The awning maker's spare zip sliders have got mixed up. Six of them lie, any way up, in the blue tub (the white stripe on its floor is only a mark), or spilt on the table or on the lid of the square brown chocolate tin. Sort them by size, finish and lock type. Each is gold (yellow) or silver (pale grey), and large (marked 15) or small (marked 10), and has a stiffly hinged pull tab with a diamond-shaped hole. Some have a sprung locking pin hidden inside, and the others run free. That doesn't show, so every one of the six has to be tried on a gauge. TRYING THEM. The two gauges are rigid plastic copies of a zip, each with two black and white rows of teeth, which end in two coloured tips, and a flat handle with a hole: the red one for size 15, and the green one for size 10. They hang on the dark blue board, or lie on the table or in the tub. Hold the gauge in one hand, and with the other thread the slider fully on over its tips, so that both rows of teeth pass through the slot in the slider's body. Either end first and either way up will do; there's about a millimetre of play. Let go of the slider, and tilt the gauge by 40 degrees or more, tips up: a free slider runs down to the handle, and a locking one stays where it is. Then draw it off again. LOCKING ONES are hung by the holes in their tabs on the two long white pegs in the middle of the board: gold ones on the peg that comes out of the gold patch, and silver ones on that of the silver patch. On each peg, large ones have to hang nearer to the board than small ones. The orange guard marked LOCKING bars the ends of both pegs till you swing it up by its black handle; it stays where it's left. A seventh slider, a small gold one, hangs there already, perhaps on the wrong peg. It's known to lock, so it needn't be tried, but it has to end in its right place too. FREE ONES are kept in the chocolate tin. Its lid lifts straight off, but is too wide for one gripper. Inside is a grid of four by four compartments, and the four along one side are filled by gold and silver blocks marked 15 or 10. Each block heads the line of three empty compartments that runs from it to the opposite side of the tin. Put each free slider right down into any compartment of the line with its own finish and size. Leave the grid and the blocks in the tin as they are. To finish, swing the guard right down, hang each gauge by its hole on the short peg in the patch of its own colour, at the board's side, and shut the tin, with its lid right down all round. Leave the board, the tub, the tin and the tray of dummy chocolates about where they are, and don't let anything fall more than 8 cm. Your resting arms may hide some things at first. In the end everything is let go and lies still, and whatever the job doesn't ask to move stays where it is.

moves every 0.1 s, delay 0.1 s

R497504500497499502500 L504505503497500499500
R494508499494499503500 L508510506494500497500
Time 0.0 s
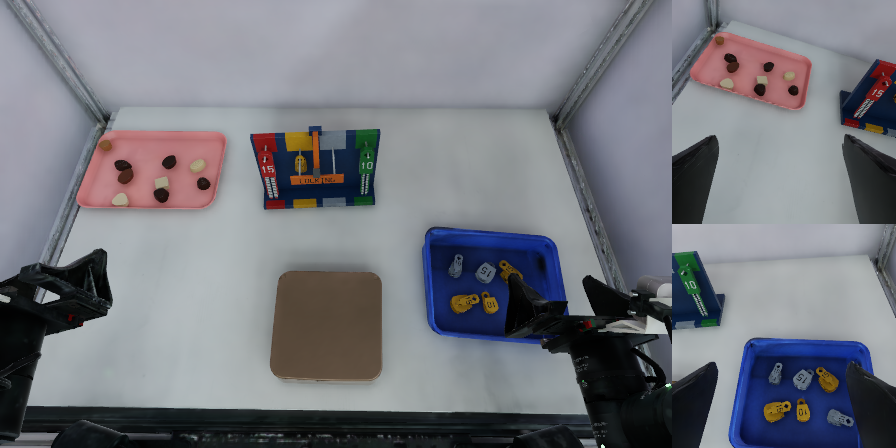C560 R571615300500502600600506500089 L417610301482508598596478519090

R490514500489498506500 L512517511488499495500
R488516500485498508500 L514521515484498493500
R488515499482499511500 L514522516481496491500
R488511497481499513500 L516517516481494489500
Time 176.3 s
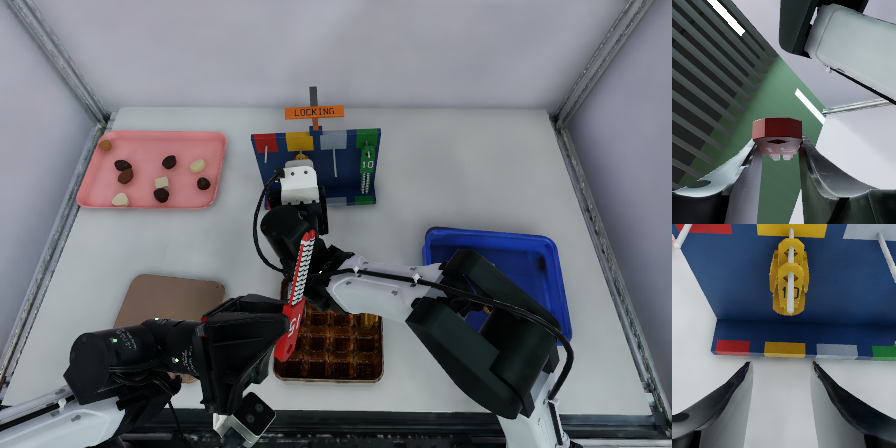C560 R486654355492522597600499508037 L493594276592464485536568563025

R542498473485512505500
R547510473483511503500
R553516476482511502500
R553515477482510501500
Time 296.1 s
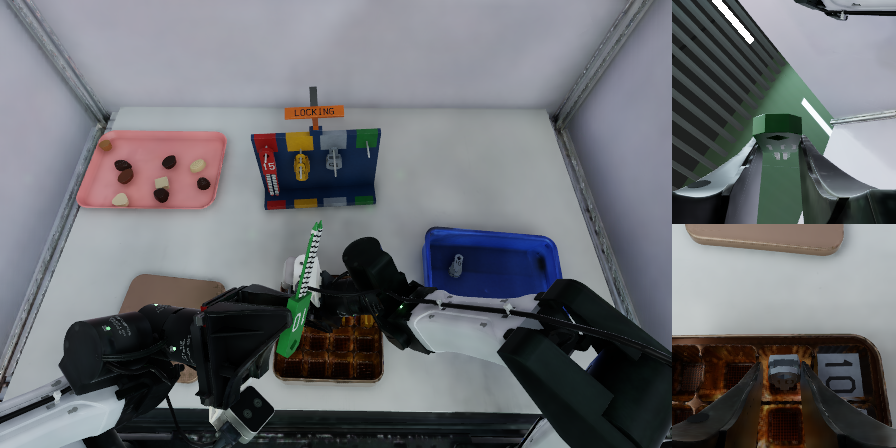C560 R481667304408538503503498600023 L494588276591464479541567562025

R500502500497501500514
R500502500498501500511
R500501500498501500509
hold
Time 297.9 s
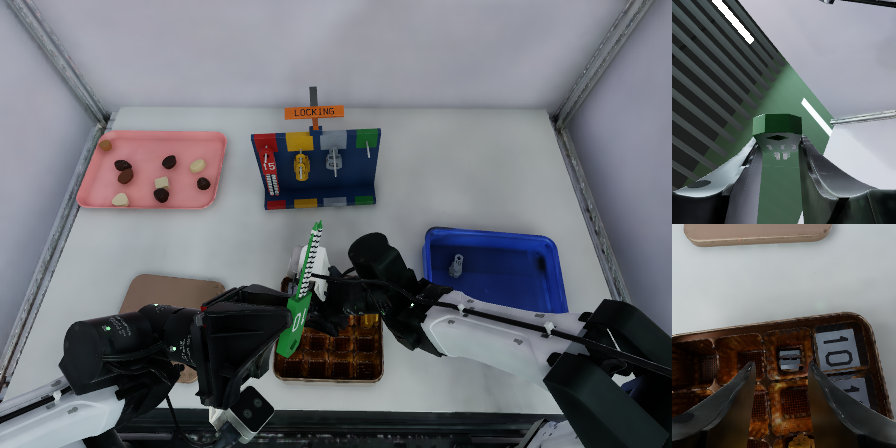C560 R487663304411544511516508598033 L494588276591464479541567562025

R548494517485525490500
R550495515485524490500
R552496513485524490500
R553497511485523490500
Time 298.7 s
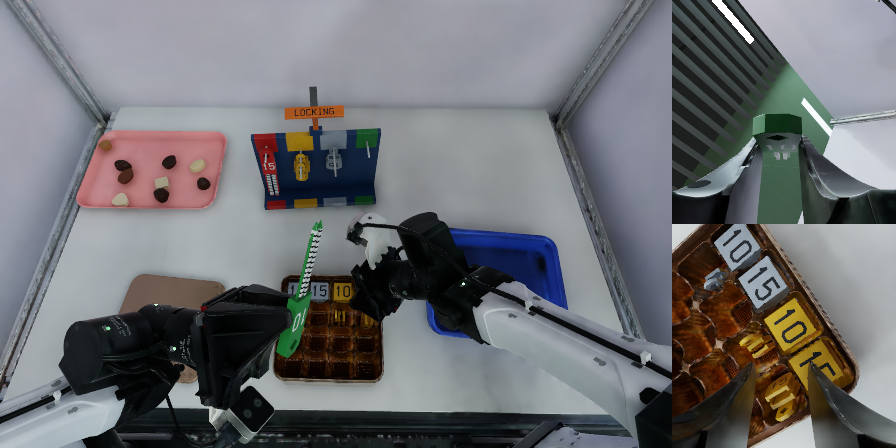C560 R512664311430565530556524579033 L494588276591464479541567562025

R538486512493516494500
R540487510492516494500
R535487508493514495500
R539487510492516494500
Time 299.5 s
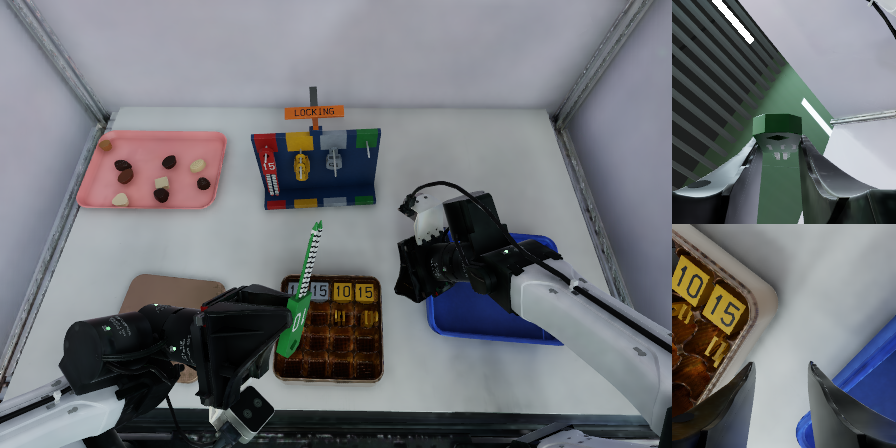C560 R533664317450579536580528553033 L494588276591464479541567562025

R534493505492514494500
R537497506490516493500
R538500506488517492500
R542502508486520491500
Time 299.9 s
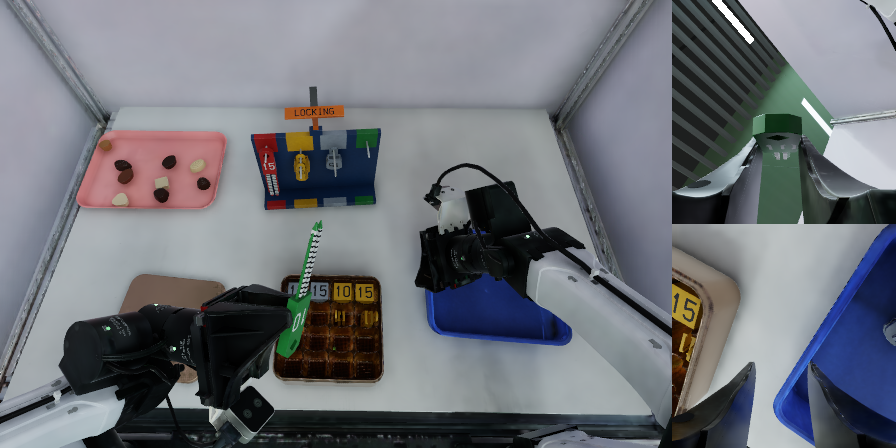C560 R543663319459584537589526538033 L494588276591464479541567562025

R545502510486523490500
R540503509485523489500
R536504508485523489500
R531505507485524490500
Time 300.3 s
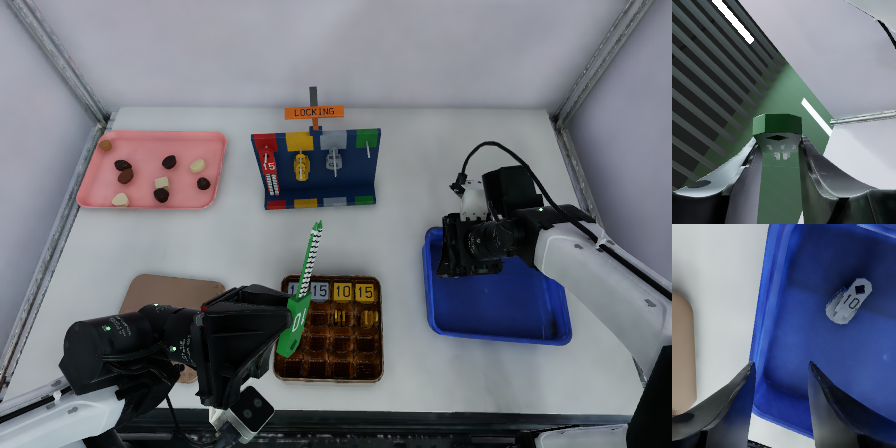C560 R554666324474591533596521516033 L494588276591464479541567562025

R527505506485524490500
R520502502488518492500
R516502503489518492500
R513501502489517493500
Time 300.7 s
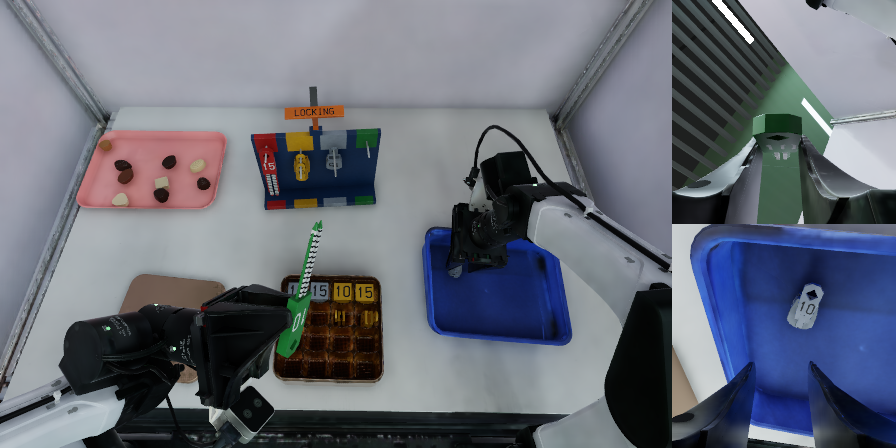C560 R559669327487596525599515495033 L494588276591464479541567562025

R512501503489517493500
R510502502490515494500
R508502499491513494500
R506501497491512494500
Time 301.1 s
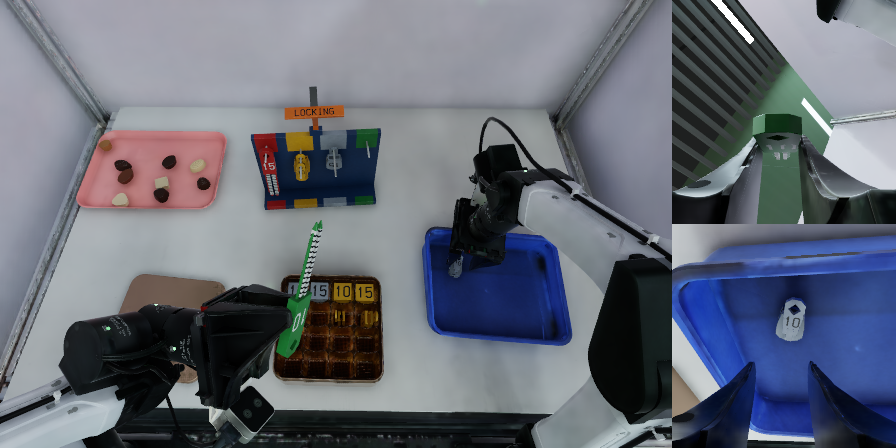C560 R561671330495598519598509480033 L494588276591464479541567562025

R504501499491512494500
R504500499492511494500
R503498497494507495500
R502495494495504496500
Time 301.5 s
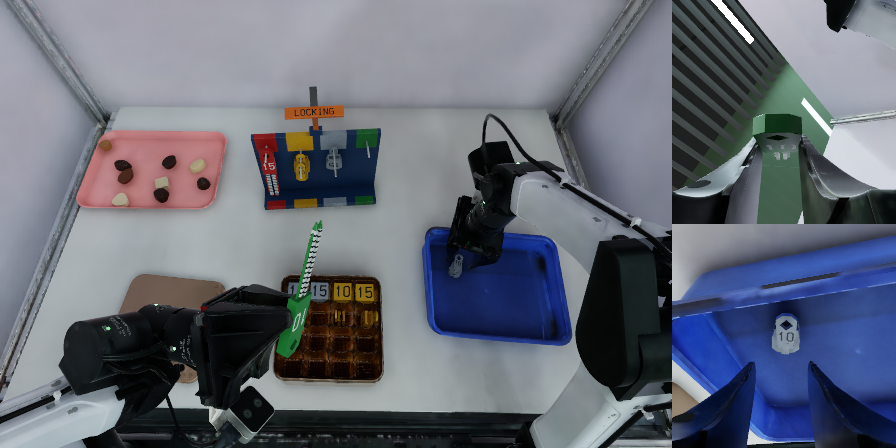C560 R562674331500599514595504469033 L494588276591464479541567562025

R502493494496502497500
R502493495497501497500
R502493496497500497500
R502494496497500498500
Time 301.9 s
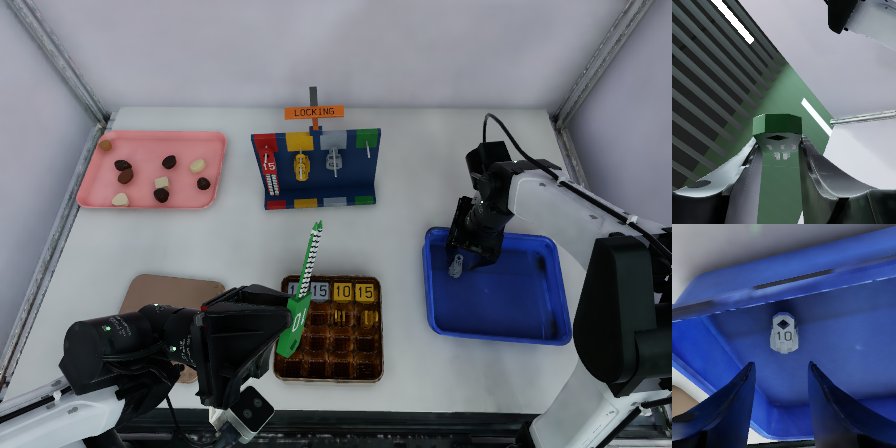C560 R562673331502599512594502467033 L494588276591464479541567562025

R501496496
R501499496
R501501497
R501501499
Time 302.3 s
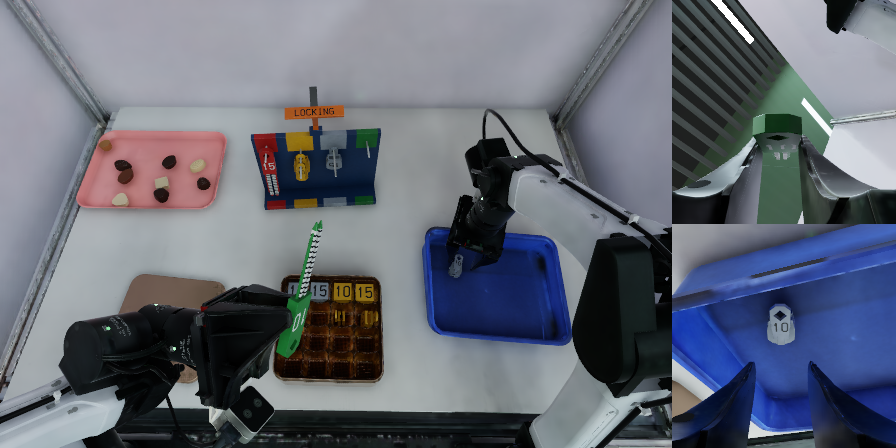C560 R562672330503599510594500467033 L494588276591464479541567562025

R500501500
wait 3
R499508501501500500505
R498515501500499500505
R498515501500499499505
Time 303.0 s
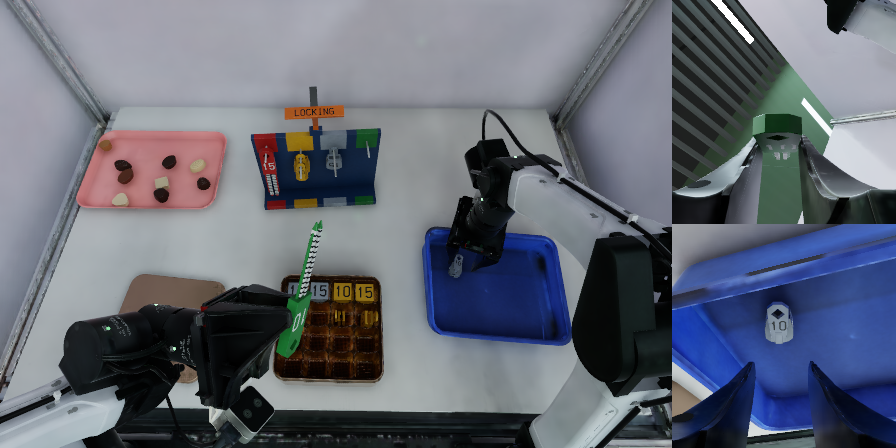C560 R562672330504599509594500467035 L494588276591464479541567562025

R498519499
R498519498
R499519498
R500515498
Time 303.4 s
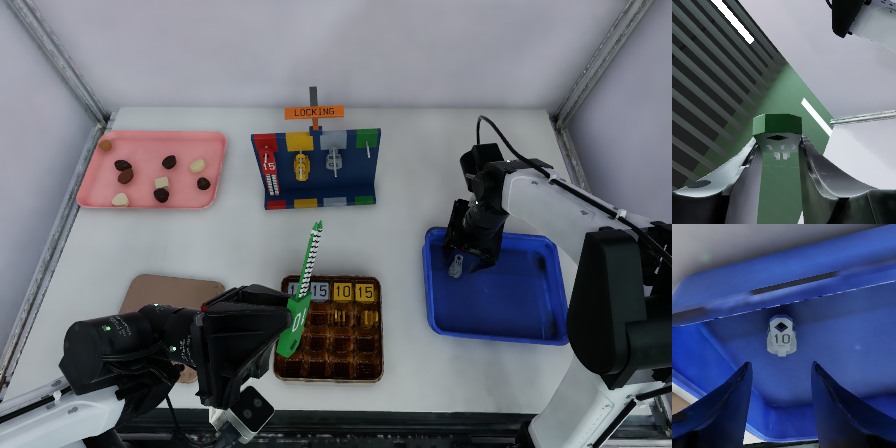C560 R562676330504600509594499467038 L494588276591464479541567562025

R500515498
R500514499
R500515499
R500516498
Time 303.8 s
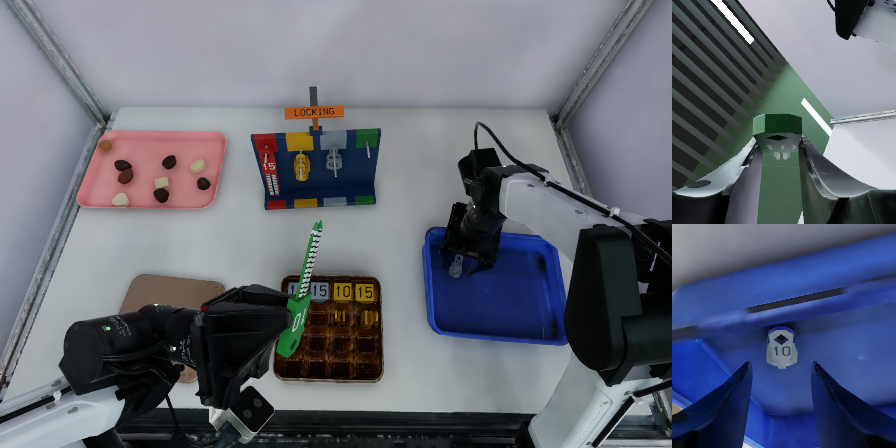C560 R562679330504600509595499467038 L494588276591464479541567562025

R500514497
R500511497
R500508498
R500507498
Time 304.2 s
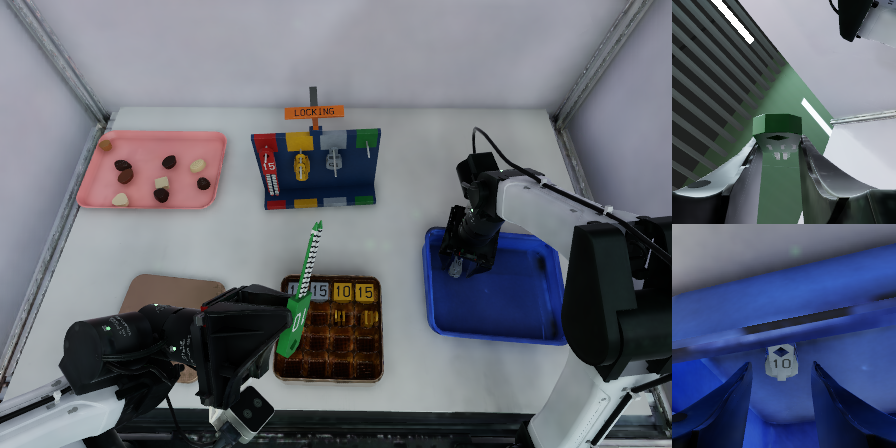C560 R562681330504600509595499467038 L494588276591464479541567562025

R500506497
R500506497
R499504498
hold
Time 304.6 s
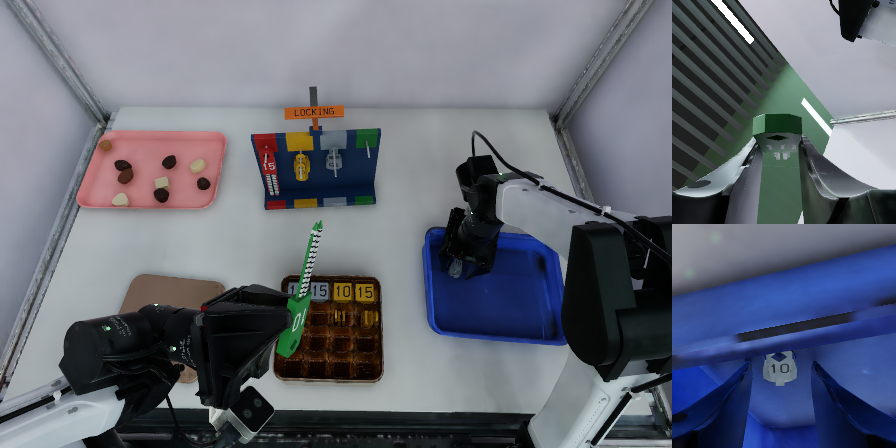C560 R562682329504600509595499467038 L494588276591464479541567562025

hold
hold
hold
hold
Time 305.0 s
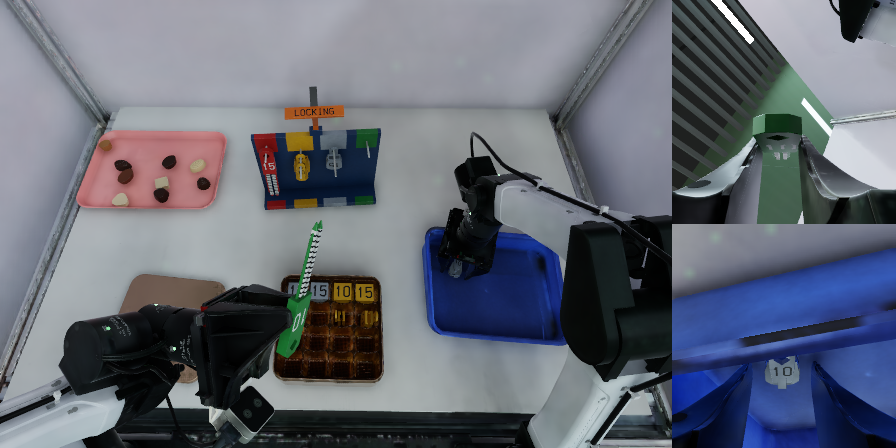C560 R562683330504599509595499467038 L494588276591464479541567562025

R501499499499500500462
R501499499500500500462
R501499499500500500475
R501499499500500500479
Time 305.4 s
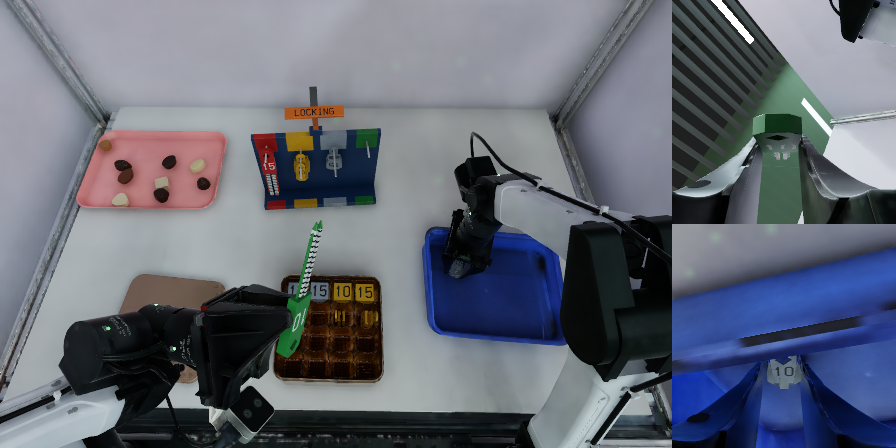C560 R562683330504599509595499467022 L494588276591464479541567562025

R500499500500500500479
R500499500500500500479
R501490500
R501480499
R502466498503499503490
R503451497506497506490
R501432496513494511490
R500420493519492515490
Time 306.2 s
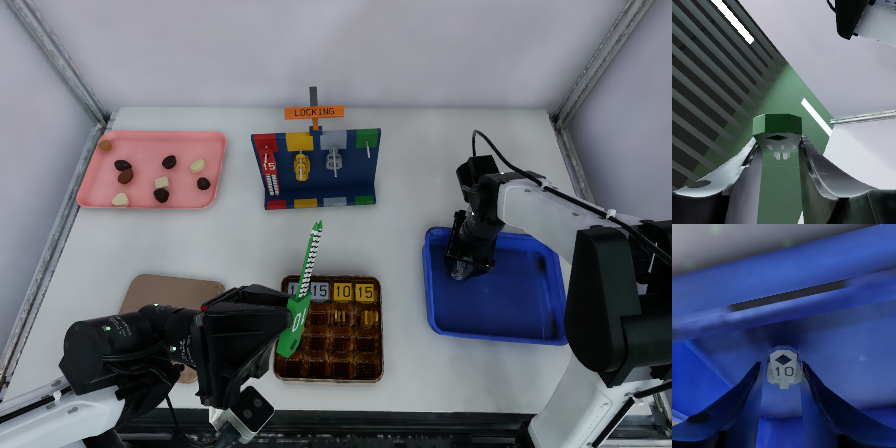C560 R562678328504600509595499468022 L494588276591464479541567562025

R495416487520490518490
R489420480518488520490
R479426478517486520490
R472429477516485521490
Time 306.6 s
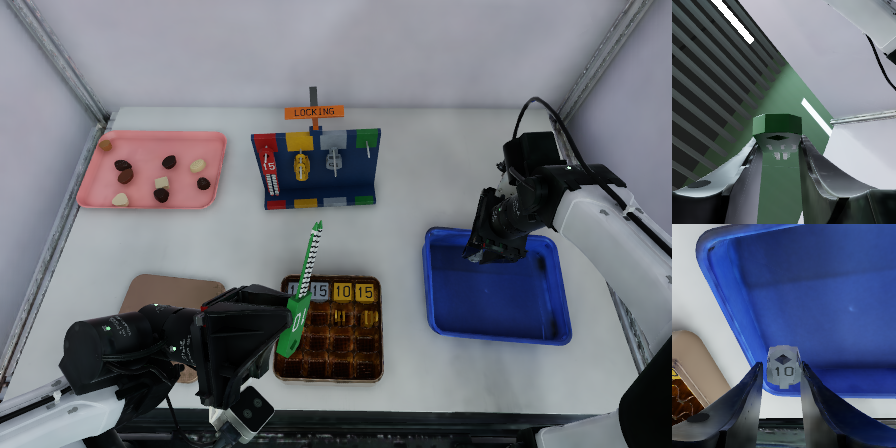C560 R562654326489595530595519475022 L494588276591464479541567562025

R465429478517486521490
R461427479518486521490
R455424482519487521490
R450422485521487521490
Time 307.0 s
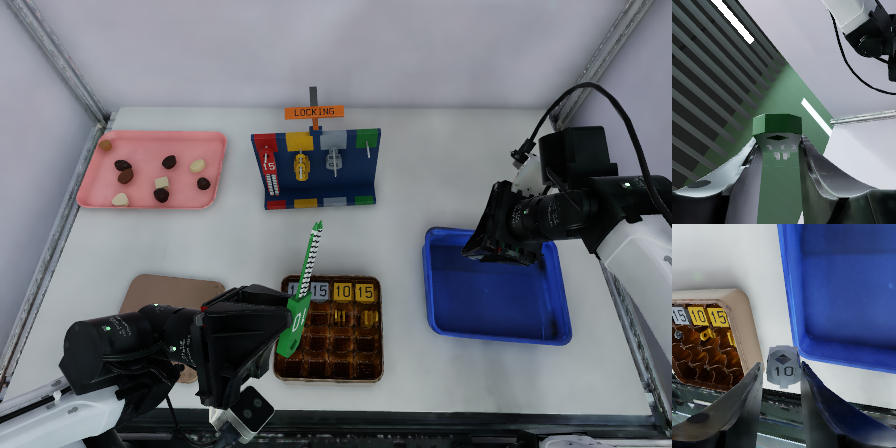C560 R555637319471587541592536487022 L494588276591464479541567562025

R459439490516490517490
R458440489516491517490
R457437490517491518490
R449428489520490520490
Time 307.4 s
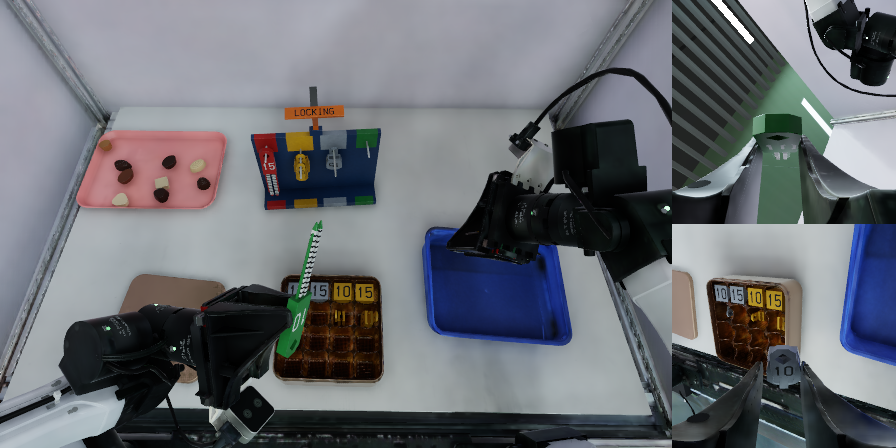C560 R544623315458577548588548500022 L494588276591464479541567562025

R459435493519492517490
R459429494521493518490
R458428494522493519490
R450420491524491521490
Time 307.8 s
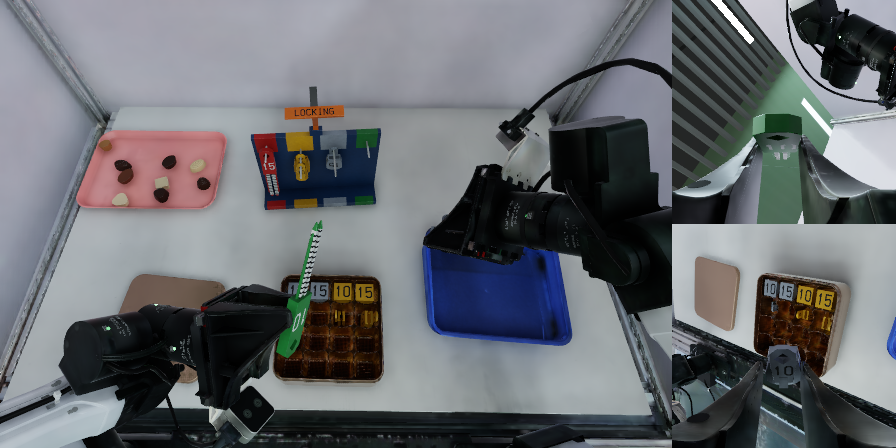C560 R533611311446566552581557512022 L494588276591464479541567562025

R462431494521493518490
R465424494523494519490
R466421494524495520490
R471432495521495517490
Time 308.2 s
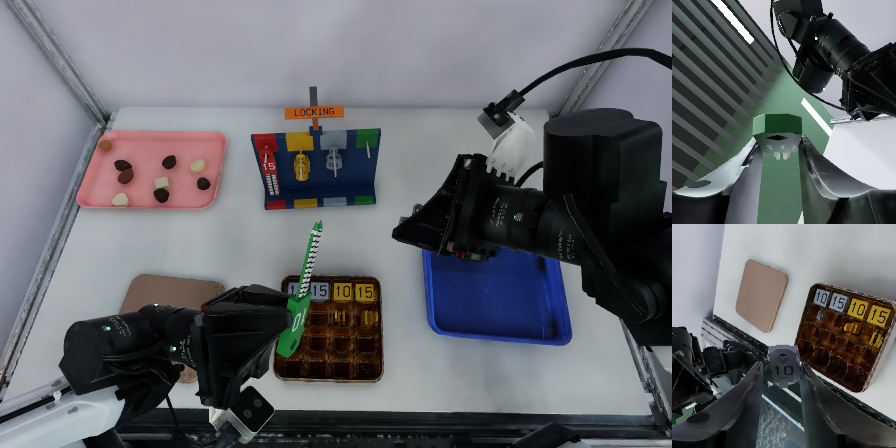C560 R521599308434552555572565525022 L494588276591464479541567562025

R468424492523494519490
R470417491525494520490
R476427493522496517490
R474422489524494519490
